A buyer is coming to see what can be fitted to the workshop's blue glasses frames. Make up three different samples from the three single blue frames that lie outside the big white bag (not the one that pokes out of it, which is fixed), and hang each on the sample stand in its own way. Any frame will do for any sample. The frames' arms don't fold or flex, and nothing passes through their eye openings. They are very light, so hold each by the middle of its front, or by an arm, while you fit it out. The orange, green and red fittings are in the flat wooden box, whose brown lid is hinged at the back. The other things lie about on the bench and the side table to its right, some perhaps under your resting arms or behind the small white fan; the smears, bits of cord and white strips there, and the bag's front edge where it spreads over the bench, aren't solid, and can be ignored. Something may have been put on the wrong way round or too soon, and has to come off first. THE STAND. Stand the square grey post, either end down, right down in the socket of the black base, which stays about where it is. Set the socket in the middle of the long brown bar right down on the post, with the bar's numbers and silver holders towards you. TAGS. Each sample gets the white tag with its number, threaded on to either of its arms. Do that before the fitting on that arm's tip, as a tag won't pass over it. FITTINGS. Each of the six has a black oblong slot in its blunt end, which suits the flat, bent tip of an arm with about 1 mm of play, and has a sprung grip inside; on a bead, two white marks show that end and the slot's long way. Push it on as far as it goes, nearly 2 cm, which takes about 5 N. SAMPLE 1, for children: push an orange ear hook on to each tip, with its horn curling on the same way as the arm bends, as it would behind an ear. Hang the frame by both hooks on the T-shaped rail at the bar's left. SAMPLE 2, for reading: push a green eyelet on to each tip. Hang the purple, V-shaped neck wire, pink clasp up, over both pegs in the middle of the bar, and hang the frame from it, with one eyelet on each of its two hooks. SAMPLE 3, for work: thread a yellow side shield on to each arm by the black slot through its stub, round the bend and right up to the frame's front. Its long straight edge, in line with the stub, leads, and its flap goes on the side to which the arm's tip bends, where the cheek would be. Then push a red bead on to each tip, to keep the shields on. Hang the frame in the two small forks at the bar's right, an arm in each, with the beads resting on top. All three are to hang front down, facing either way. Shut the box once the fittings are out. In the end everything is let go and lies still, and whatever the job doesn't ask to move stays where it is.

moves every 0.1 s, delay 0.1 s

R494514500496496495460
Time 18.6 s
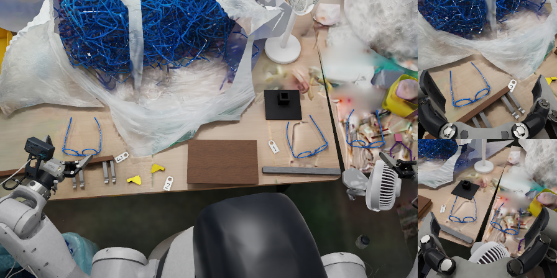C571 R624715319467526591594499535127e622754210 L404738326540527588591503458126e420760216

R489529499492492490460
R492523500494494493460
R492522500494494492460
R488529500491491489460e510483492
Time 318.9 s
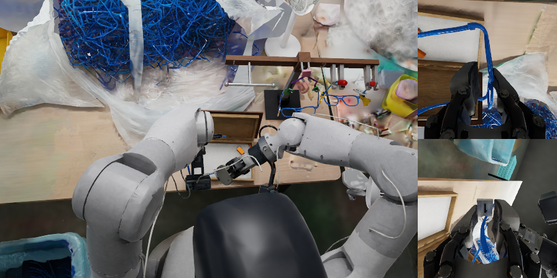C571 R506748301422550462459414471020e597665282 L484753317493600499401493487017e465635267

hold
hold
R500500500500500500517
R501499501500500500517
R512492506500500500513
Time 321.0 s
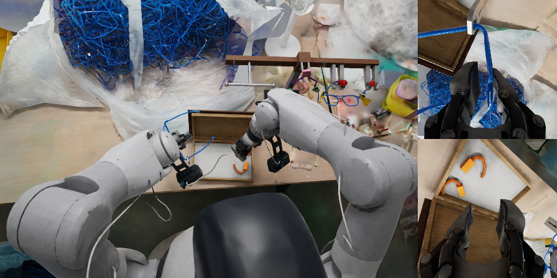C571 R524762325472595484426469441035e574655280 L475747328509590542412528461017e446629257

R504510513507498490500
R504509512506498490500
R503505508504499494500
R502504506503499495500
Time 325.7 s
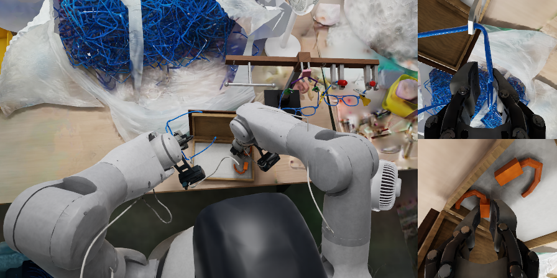C571 R526783334498600500425498434013e565666289 L476746328510590543412528461017e445629257

R495464496500502501490
R494462497499503501490
R496477499
R495483497498507503490
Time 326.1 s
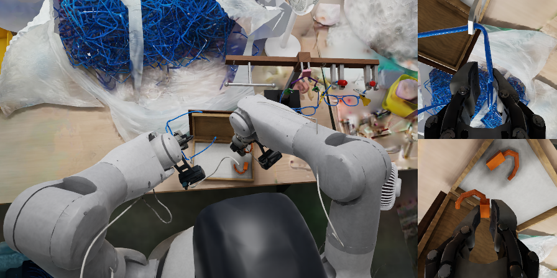C571 R525771332498600498424498436013e567660284 L476746328510590543412528461017e445629257

R495482490495514506490
R494479491494516507490
R494481491493516506490
R494482493492516506490
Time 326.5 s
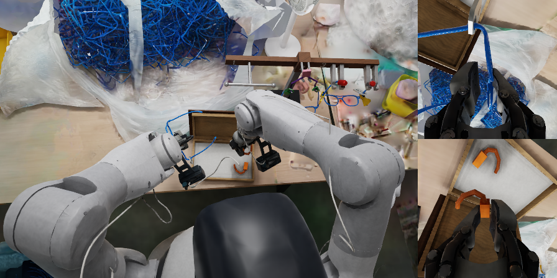C571 R523764329490599492413487452013e572657282 L476746328510590543412528461017e445629257

R494481494493516506490
R495481496493516506490
R494481495492515507490
R494481497492515507490
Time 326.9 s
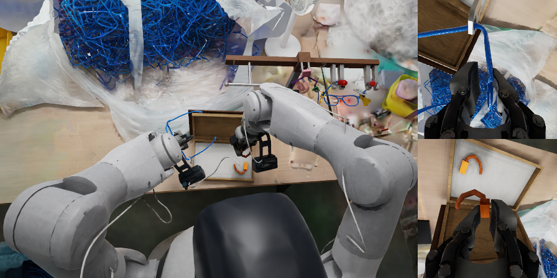C571 R522757326479596484406475476013e577656281 L476746328510590543412528461017e445629257

R495481497491515506490
R495481497491515507490
R495481498491515507490
R495481498491515507490
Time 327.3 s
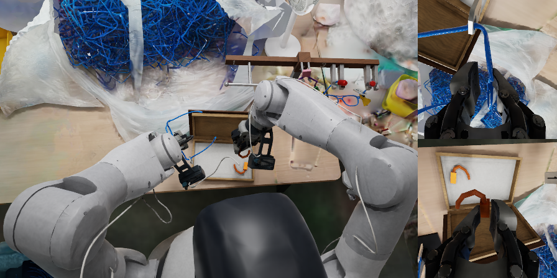C571 R520749324466591477406465502013e582657281 L476746328510590543412528461017e445629257

R495481499491515507490
R496481500490514507490
R496482500490514507490e517505499
R496482501490514508490e518506499
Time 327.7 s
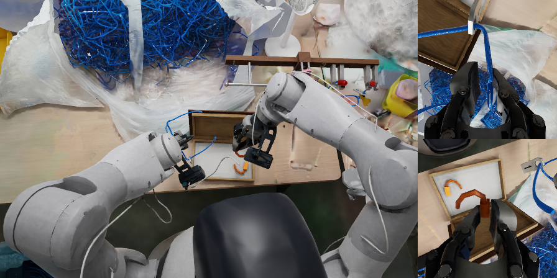C571 R518742324452584473413459527013e588657280 L476746328510590543412528461017e445629257

R495482500489513509490
R495483500489513508490
R496483502489513508490
R497483503489513508490
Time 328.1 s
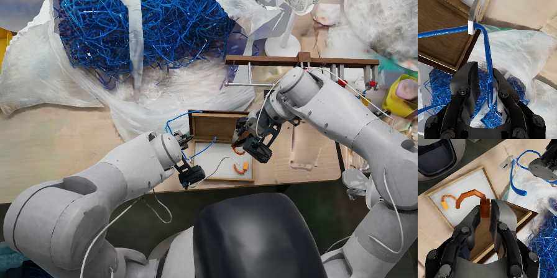C571 R516734324437573472426455550013e594659279 L476746328510590543412528461017e445629257

R497483503489513509490
R497483503489512509490
R497483503489511509490
R497483504489511510490e503497496
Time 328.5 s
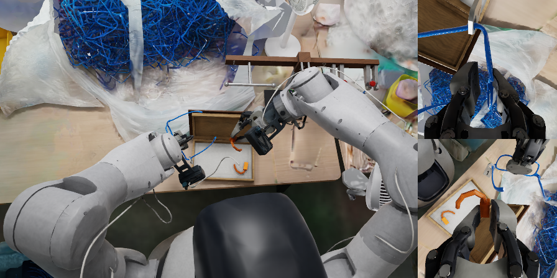C571 R515728325425561473441457568013e599660278 L476746328510590543412528461017e445629257

R497483504488512510490e501496495
R498484505489511509490 L506496504504495497490
R498484505489510509490 L512491508508491494490
R497483506489511510490 L515490509510491493490
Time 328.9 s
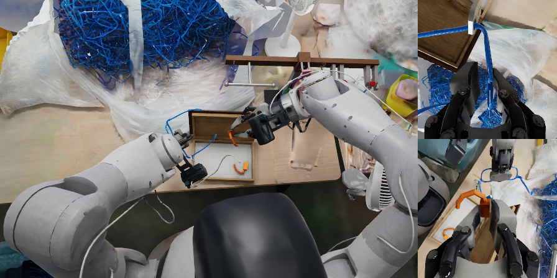C571 R513720327412543479462463585013e601660276 L478745329510588547416533457017e445629257

R497483506489511511490 L515489509510490493490
R498483506489510511490 L515490509509490493490
R498483507489509511490e500498498 L515490509510491493490
R497483508489509512490e499498499 L515491509510491493490
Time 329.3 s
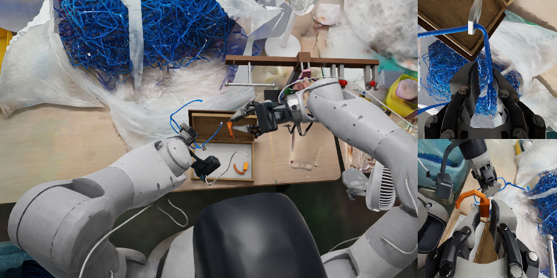C571 R512712330404525488481474595013e604661275 L483741334511578561428549451017e447629257

R497484509489509512490 L515492507509490493490
R497485510489509512490 L510496504505495496490e502502507
R498488510491508511490 L505500500e497502504
R499493506494505507490
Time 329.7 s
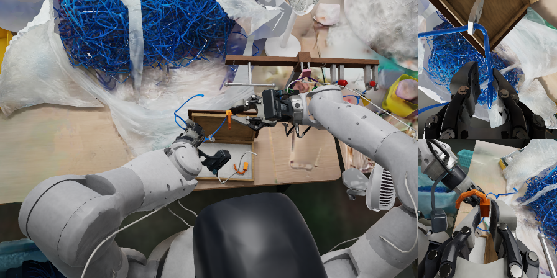C571 R511705335400506498497487599013e604660275 L488738337509571570437559449017e449630259

R499502503497502503490
R499507502
R500508502499501501490
R500506502
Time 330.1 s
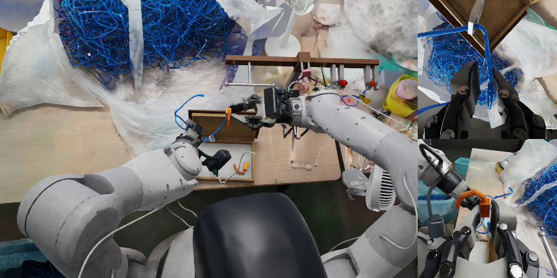C571 R511706336400502501501491600013e604662276 L488738337510571570437559449017e448630259

R500505502
R499505501499500501490
R499505502
R500505501
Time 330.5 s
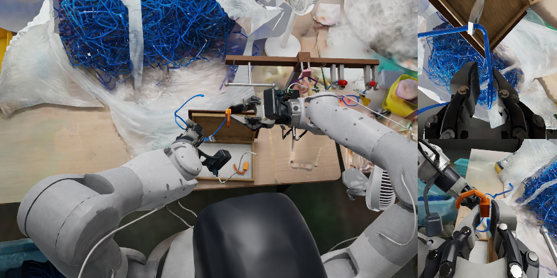C571 R511709336400501502502492600013e604663277 L488738337510571570437559449017e448630259

hold
hold
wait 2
R498502503
R497504505502501500490
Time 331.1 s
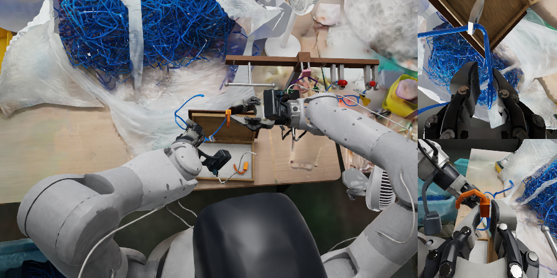C571 R511710337400501502502492600013e604664278 L488738337510571570437559449017e448630259

R497507503
R498507501
R499508500497499502490
R499509500494499504490
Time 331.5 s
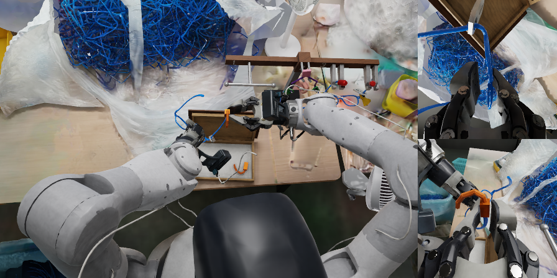C571 R510712338400501503503491600013e604665279 L488738337510571570437559449017e448630259

R499508500495499503490
R500507500497500502490
R500507500497500502490
R500508500497500502490
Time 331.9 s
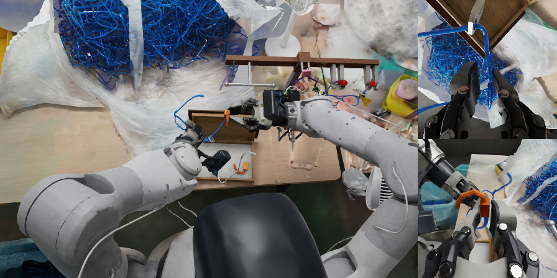C571 R510714338400495502503497600013e604669282 L488738336509571570437558449017e448630259

R500507500
R500506499498499501490
R500506500
R500508500499500501490
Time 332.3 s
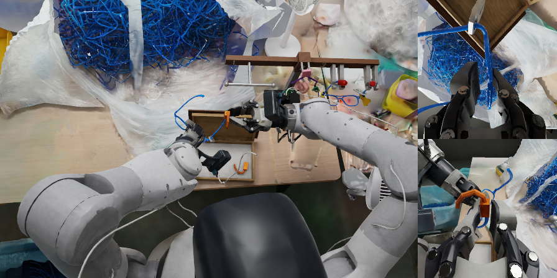C571 R510716338400493502502500600013e604671283 L488738336509571570437558449017e448630259

R500506500
R500503500
R500503499
R500503499
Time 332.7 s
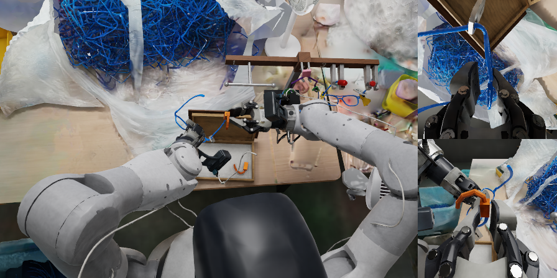C571 R510717338400492502502500600013e604672284 L488738337510571570437559449017e448630259

R500502499
R500502499
R500503499
R500502499
R500502499
R500502499
R500502499
R500502499
R500502499
R500502500
R500502500500499500514
R501502500500499500514
R515502500499500500512
R530500501
R532503501498504499500
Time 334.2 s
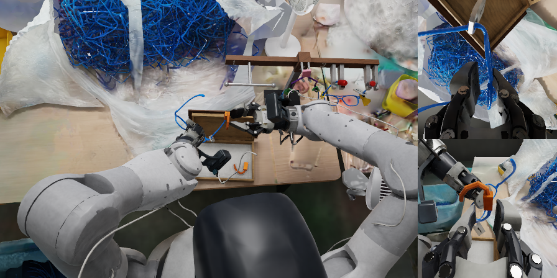C571 R514719337400493501501501600026e606673283 L488738337510571570437559449017e448630259

R527505501496507497500
R515507498494509495500 L491512504499503500490
R506507498494510494500 L482523508499507499490
R501506496494508494500 L476528507498506499490
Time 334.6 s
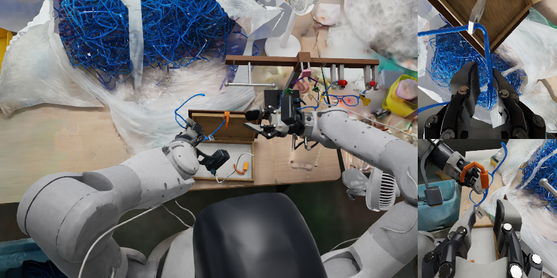C571 R523723337401500512512507599026e611670277 L487740339513570570435560453017e448631261

R501507497494508494500 L475530506498506500490
R501508497494509494500e498485487 L476531507498507500490
R501508497494509494500e499486487 L476529507498506499490e486516525
R501508496492510494500 L485517504e488510515
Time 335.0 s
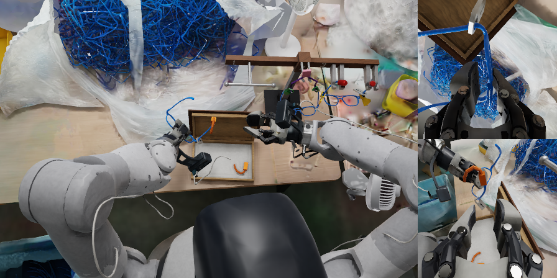C571 R524727336403510522523514596026e610664273 L479749341521570568431560460017e445635269

R501511496491512492500 L493507500
R501513494491513490500 L500502499
R502513494491513490500
R502512494491513490500
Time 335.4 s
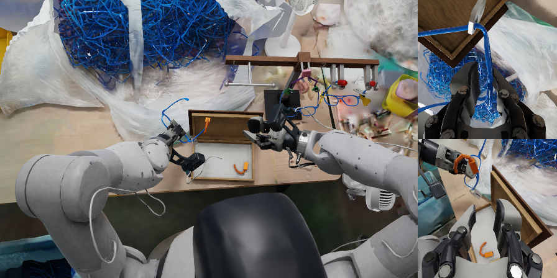C571 R525733335412527538544523587026e605655267 L476753342523571567430560461017e442637272

R501512494491513491500
R501512494491513491500e483484486
R500513494490512490500e484486486
R499511494491512491500
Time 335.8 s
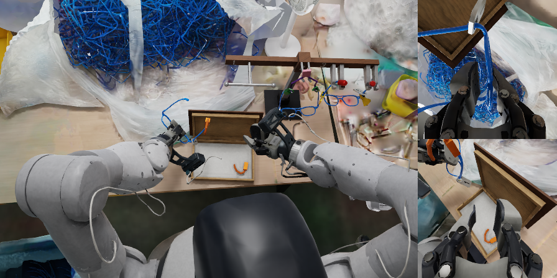C571 R527739333424543549562527573026e598647261 L476753342523571567430560461017e442637272

R499511495492512491500
R499512494491512490500
R498511494491512490500
R498511494492512491500
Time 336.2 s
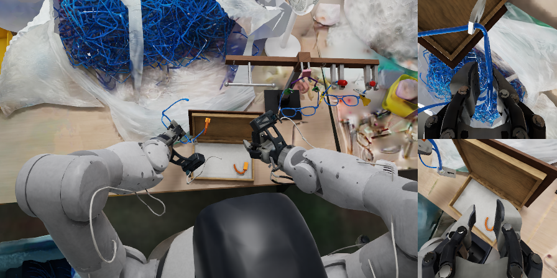C571 R528746330445563554581526553026e588642257 L476753342523571567430560461017e442637272

R498512495492512491500
R498512495491511491500
R498511496491511491500e483499503
R498511497492512491500
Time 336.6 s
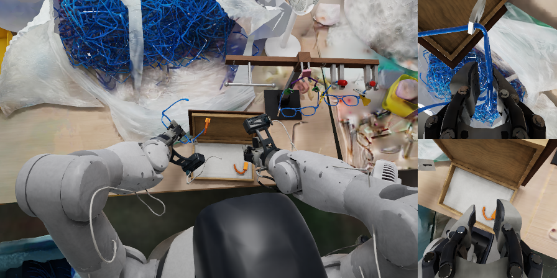C571 R529752327465578553592520533026e579640256 L476753342523571567430560461017e442637272

R497512496491512491500
R497513496491512491500
R497512497491512491500
R497513496491512491500
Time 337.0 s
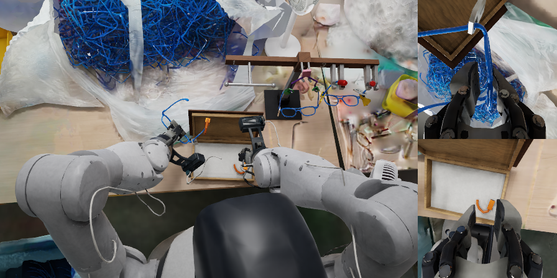C571 R531758325487588545599509512026e571641258 L476753342523571566430560461017e442637272

R497513497491513491500
R497507499495507495500
R496506500496505496500e498508515
R499508498495508494500e499510518
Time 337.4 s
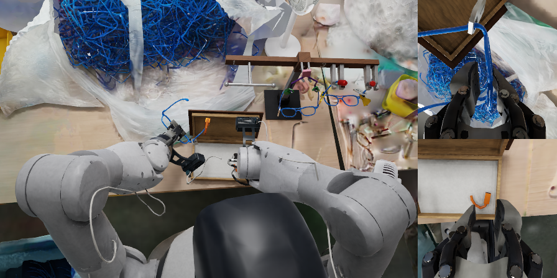C571 R531763323503593536600498496026e562643262 L476753342523571566430560461017e442637272

R495509497494508496500
R496505499497504498500
R497504500498503498500
R499504499497504497500e498507511
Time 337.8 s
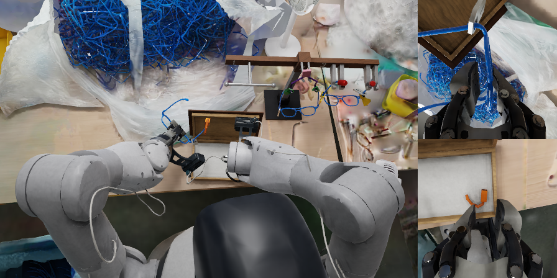C571 R531765322511595530599492489026e561646267 L476753342523571566430560461017e442637272

R498505499497505497500e498508512
R496505499497505497500
R497505500497505497500
R497504500497503498500
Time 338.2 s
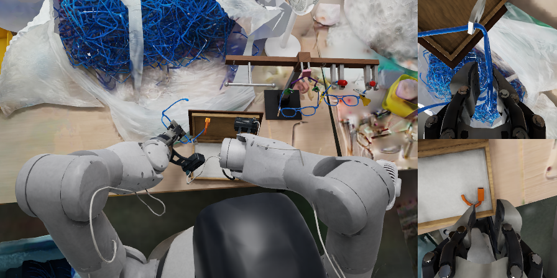C571 R532767321519595524597485482026e559648270 L476753342523571566430560461017e442637272

R498502501
R499500502
hold
hold
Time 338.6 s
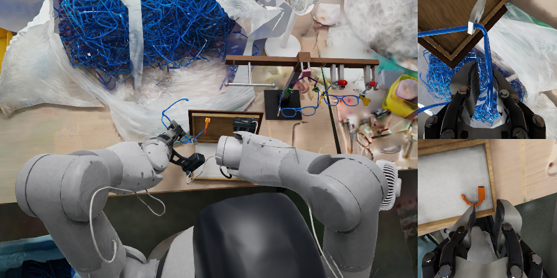C571 R531768321521596521597483480026e557650272 L476753342523571566430560461017e442637272

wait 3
R500513501
R500523501
R500526499500501500500
R500519500
R500515499e506511514
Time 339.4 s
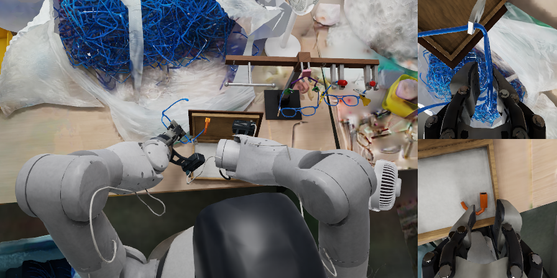C571 R531776321521595522596483479026e555654276 L476753342523571566430560461017e442637272

R500513500e509511515
R497512498
R498506499
R498505500
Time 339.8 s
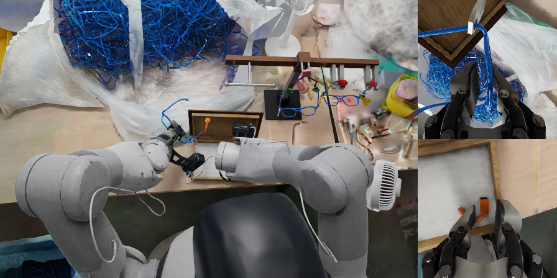C571 R531780321521595522596483479026e556657280 L476753342523571566430560461017e442637272

R499506500
R499506499e506506507
R500506499e507506508
R498506499
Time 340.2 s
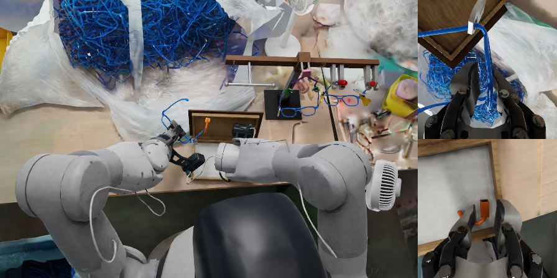C571 R531782322522595522596483479026e557659282 L476753342523571566430560461017e442637272

R498505499
R498502500
hold
hold
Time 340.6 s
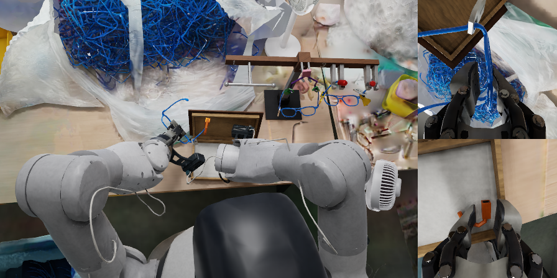C571 R531784321521595522596483479026e557660283 L476753342523571566430560461017e442637272

hold
R500500500500500500474
R500500500500500500474
R500500500500500500486
R499500500500500500488
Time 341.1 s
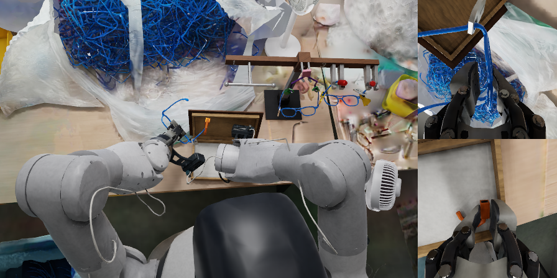C571 R531784321521595522596483479013e557660283 L476753342523571566430560461017e442637272

R499500500500500500488
R500500500500500500488
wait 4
R500485500
R500470500
R499464502
R496464500500499503490 L496497500501505501490
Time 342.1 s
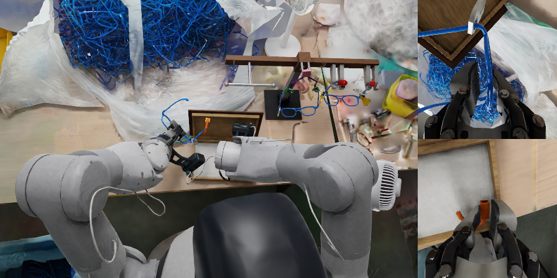C571 R531777321522595521596483479013e560656280 L476753342523571566430560461017e442637272

R494463498498499506490 L493494499503510501490
R494465499498500506490e508479476 L488492500503509501490
R492466497497500508490e506480474 L491492498503509502490
R492465498497500510490 L495491498504510502490
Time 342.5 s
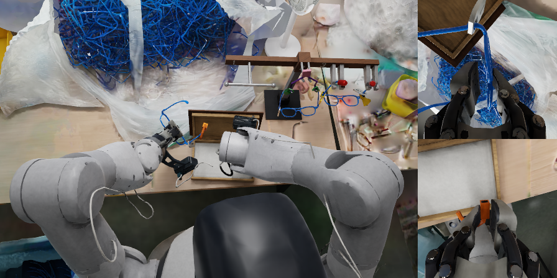C571 R528764319513598517598490481013e566649273 L474752341531569565425560473017e441636270

R492469499497501510490 L497492498503509501490
R489469497497500511490e512489481 L499492498503509502490
R487466495496500512490e511488479 L502491497504510502490
R492468499497500509490 L502492498504509502490e496498495
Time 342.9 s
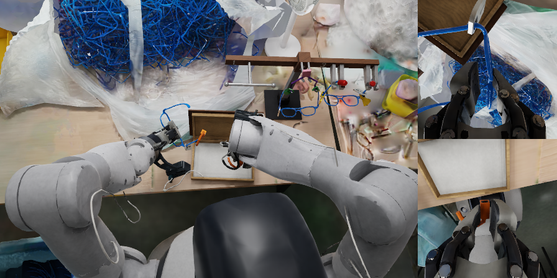C571 R524751317498600510598504481013e572644266 L474749340540567562420559488017e440635268

R492469499497500510490 L504493497504510502490e497498495
R489466496496500512490 L507492496504511502490
R489468497496500511490e510495487 L506492497504509502490
R489469497496500511490e507495488 L509492496504509502490
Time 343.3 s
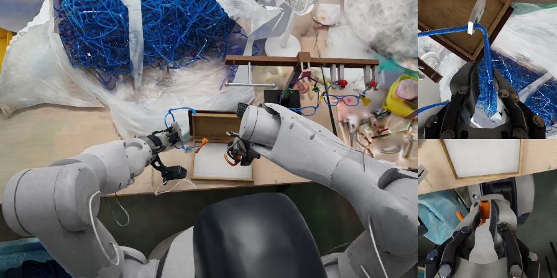C571 R520739315483598503596517480012e579642261 L477747338548566559418557503017e440634267

R491467497496501511490 L513492495505510503490
R491469498496500510490 L513493495505509503490
R490469497496500511490 L516494494504510503490
R488466495496500512490 L519493493505511503490
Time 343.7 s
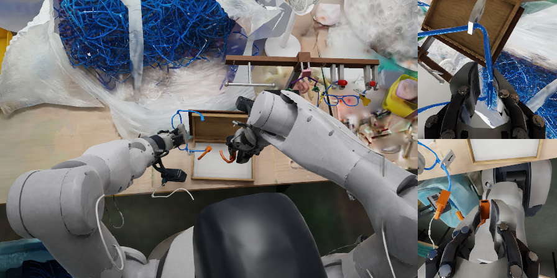C571 R516728313470595497593529479012e582641258 L481744336552564556417553516017e442633266

R489469496496500511490 L518493494505510502490
R490472497497500509490 L520494494504509502490
R491475498497500509490e503499496 L521495494504508503490
R492477498497500508490 L520495495504507503490
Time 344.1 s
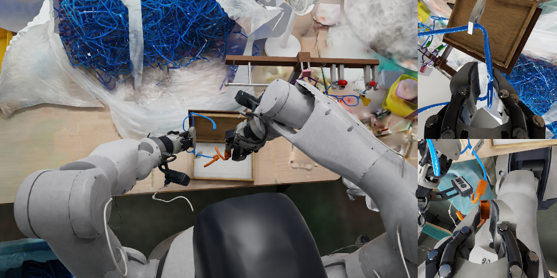C571 R512715311455589490588542476012e587642257 L489742333558563551419548533017e445632265

R496482500498501506490 L516496495504506502490e501499498
R497488500498500504490 L510497497503504501490e497500499
R499496504 L505498499
R500502507
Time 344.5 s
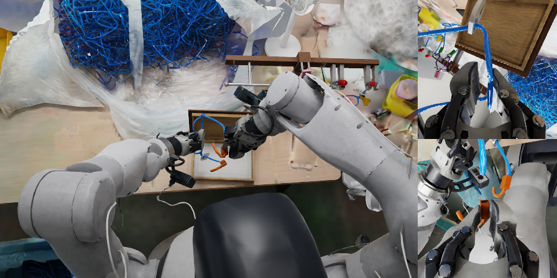C571 R510709310448585487584548475012e588642256 L495741331560563549420545541017e447632264

R500504507
R500504506
R500503506e494499502
R501503506e494499501
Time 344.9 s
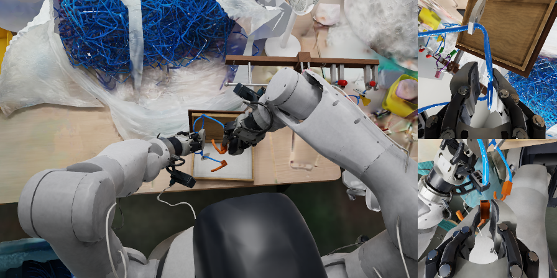C571 R509710313448584487584548475012e587643259 L495741331560562549420545541017e447632264

R501503506
R500502504
R500501502
hold
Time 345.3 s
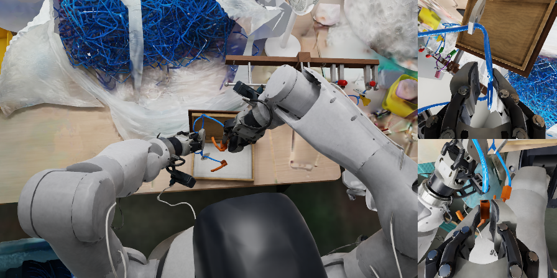C571 R509711315448584487584548475012e586643260 L495741331560562550420545541017e447632264

hold
hold
R502500503500498497490
R503500505500496494490
R502499506500496494490
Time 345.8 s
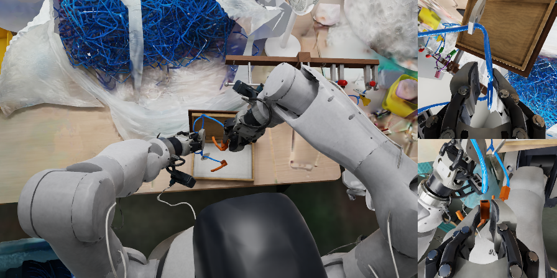C571 R510711316451586486586545477012e584643261 L495741331560562550420545541017e447632264

R501499505500496496490
R501500505500498498490
R500501506
R500502505500500499490
